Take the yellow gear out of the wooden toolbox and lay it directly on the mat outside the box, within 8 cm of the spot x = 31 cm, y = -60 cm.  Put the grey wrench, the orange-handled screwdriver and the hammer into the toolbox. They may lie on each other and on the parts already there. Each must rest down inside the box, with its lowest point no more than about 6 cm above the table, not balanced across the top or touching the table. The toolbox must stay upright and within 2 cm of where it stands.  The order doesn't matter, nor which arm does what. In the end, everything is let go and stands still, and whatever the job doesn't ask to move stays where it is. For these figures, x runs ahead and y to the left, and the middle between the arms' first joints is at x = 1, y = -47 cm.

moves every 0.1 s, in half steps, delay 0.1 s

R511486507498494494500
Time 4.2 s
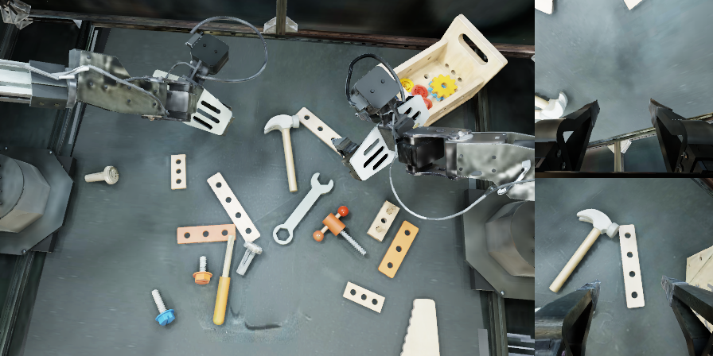C573 R533647318458575550574497567060 L471662335519590540414495551060

R523474514497486486500
R537450531495484482494
R541432539492482481494
R546432543490480481493
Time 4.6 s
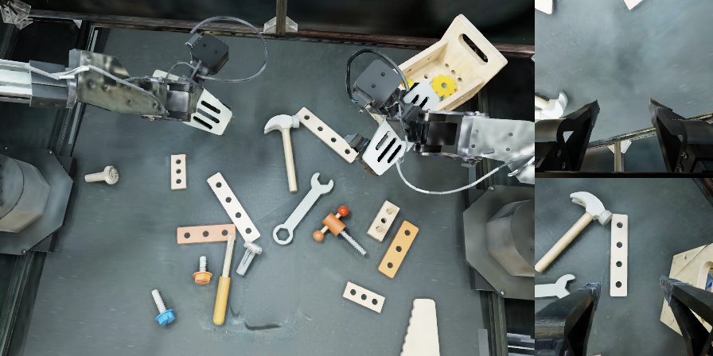C573 R541642322465584542559485579054 L471662335519590540414495551060

R550440542488478481500
R528456530491488493500
R533464531491486493500
R541466537491476487500
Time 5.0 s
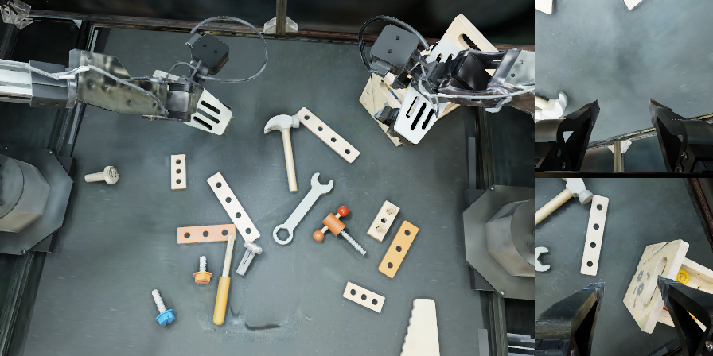C573 R548638326470589533547484587052 L471662335519590540414495551060

R535470535493486491500
R539480539493488491488
R543484539491478487488
R537486535493484491493
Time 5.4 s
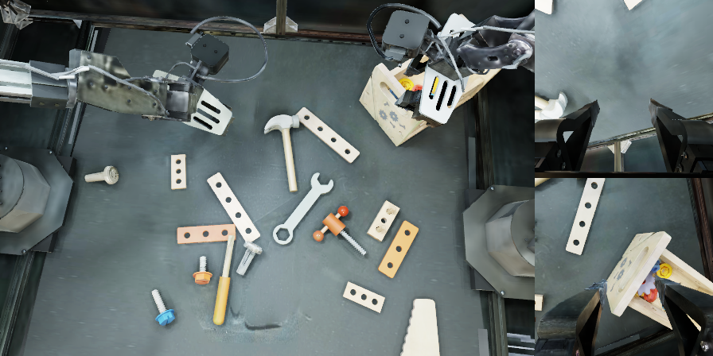C573 R556636332475594524531484594041 L471662335519590540414495551060

R541490541491484491500
R546494543491476487500
R537494537493484491500
R541500539493484491500
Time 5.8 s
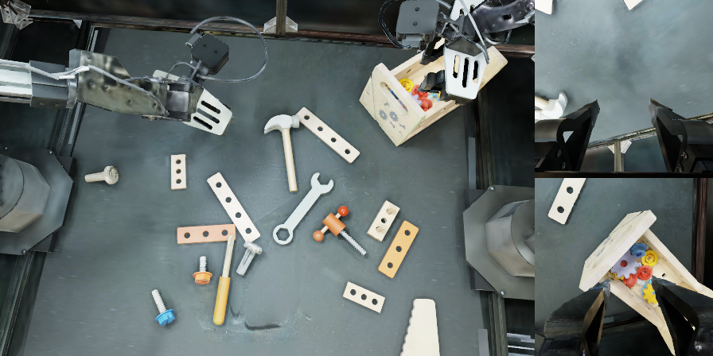C573 R565636338482597516519487597040 L471662335519590540414495551060

R543508539491474489500
R554524546487470485500
R556532546485472485500
R533520533491482493500
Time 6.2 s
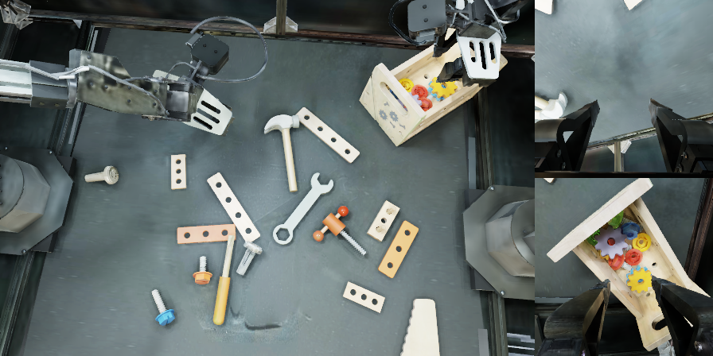C573 R574641344490599505497495600040 L471662335519590540414495551060

R526522528494486494500
R524522526494484494500
R524524526494484494500
R522518522496488494500
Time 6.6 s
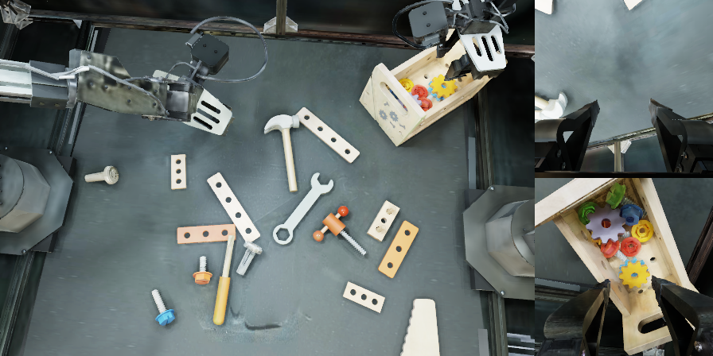C573 R579647347495600498486501599040 L471662335519590540414495551060

R514514519498492496500
R507512515
R503508514500498500500
R505508514500498502500
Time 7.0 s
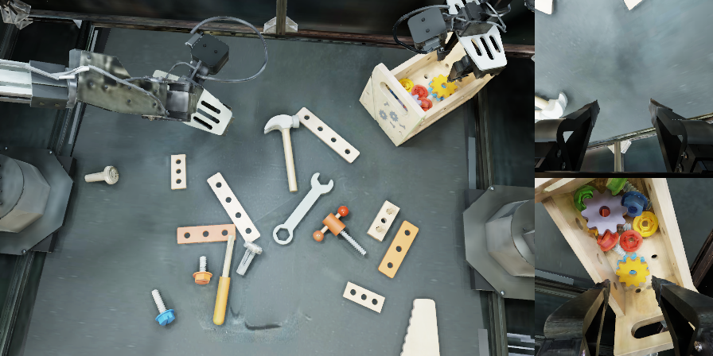C573 R581651348498600495482504598040 L471662335519590540414495551060

R507508513500498502500
R505506512502498502500
R505508512500498500500
R503504508
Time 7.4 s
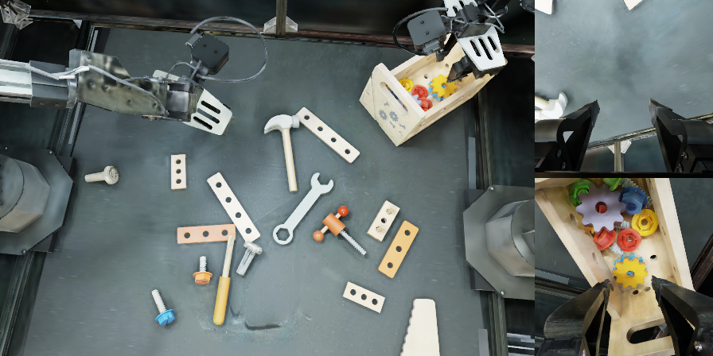C573 R581653349498600494479505598040 L471662335519590540414495551060

R500500506
R500494506
R500492506
R501492508
R500492506
R500492506
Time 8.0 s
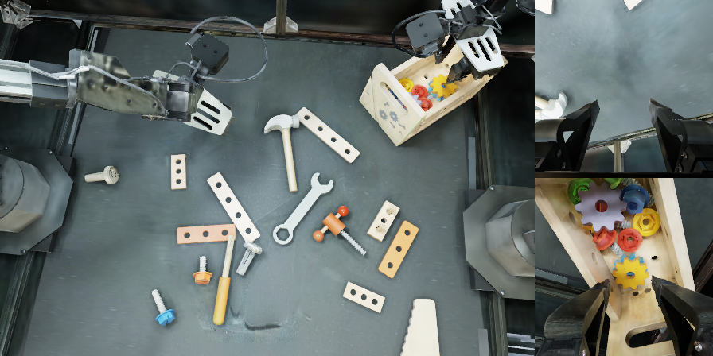C573 R582654349499600494479506598040 L471662335519590540414495551060

R498492506
R496494504
R498496502
hold
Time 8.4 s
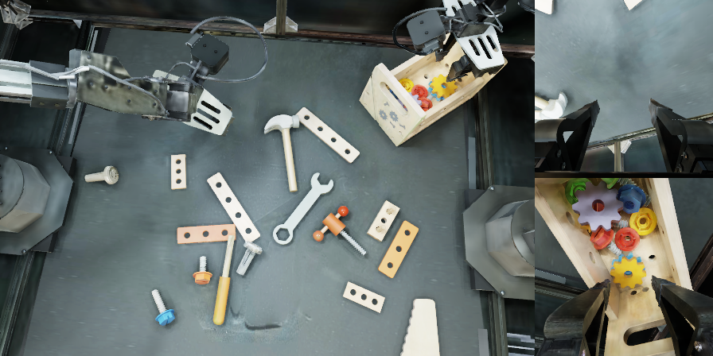C573 R582654350498600494479505598040 L471662335519590540414495551060

hold
R502518498502502500491
R504538498502504500491
R504534496500504498495
R505540492
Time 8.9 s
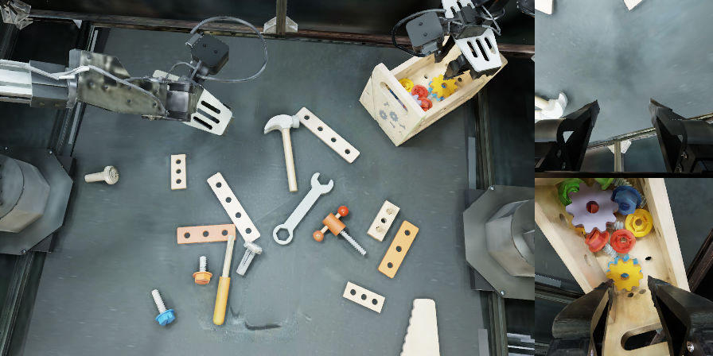C573 R581656351497600497480502598031 L471662335519590540414495551060

R505544492496504498500
R507546489496504498500
R507538489496504498500
R505534490
